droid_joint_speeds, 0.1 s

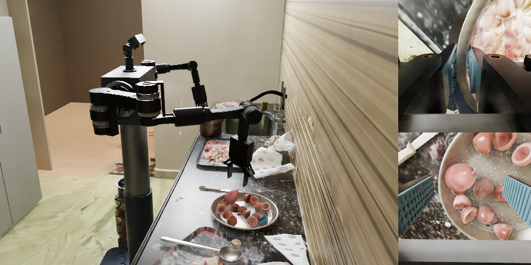R joints 1 62 -46 99 92 -34, 539 -307 126, -7 13 -99, 80 -59 -13, 75. L joints -3 -34 -103 75 -85 153, 306 623 122, 23 -21 -95, 70 -64 31, 11. Camera 522 -1713 857, -10 93 -34, 99 11 0

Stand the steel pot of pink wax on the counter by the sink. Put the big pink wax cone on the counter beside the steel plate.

[0.00, 0.00, -0.06, -0.06, -0.01, 0.31, 0.09, 0.04, 0.00, 0.01, -0.01, 0.03, 0.02, 1.00]
